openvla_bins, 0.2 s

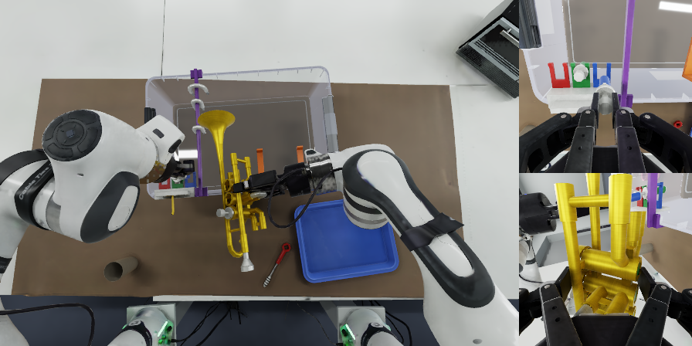R -46 46 582, -96 22 15, 21 27 94, 76. L -210 1 631, 4 14 99, 100 -9 -3, 16. Camera 891, 1 -13 -99

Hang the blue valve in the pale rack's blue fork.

128 128 128 128 128 128 104 127 128 132 128 125 129 0
